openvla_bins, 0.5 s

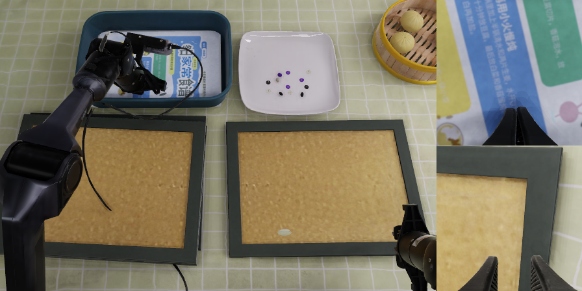R 342 178 789, 10 7 99, 8 99 -8, 20. L -178 -134 976, 6 12 99, 97 22 -9, 0. Camera 866, 0 -41 -91

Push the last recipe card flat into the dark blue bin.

128 128 128 128 128 128 52 128 112 93 128 128 128 1
